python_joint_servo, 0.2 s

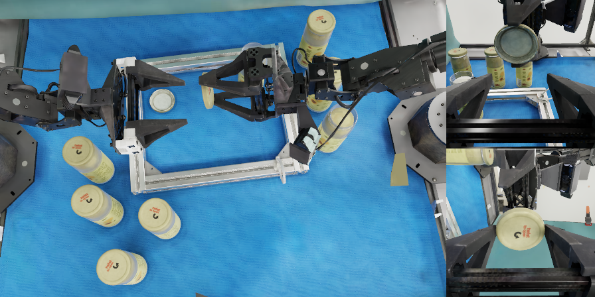R joints -2 -8 46 0 -30 -89, 20 -8 249, 4 99 -14, 1 14 99, 55. L joints 5 -8 59 6 -51 -4, 19 52 225, 1 -100 0, -100 -1 0, 62. Camera -255 -12 784, 32 -1 -95, -6 -100 -1
right.servo_j([-0.043, -0.145, 0.810, 0.004, -0.529, -1.562])
right.gripper.move(0.055)
left.servo_j([0.090, -0.148, 1.025, 0.106, -0.886, -0.066])
left.gripper.move(0.062)

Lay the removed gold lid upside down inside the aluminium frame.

right.servo_j([-0.023, -0.101, 0.844, 0.003, -0.643, -1.550])
right.gripper.move(0.040)
left.servo_j([0.042, -0.147, 1.026, 0.056, -0.876, -0.041])
left.gripper.move(0.063)
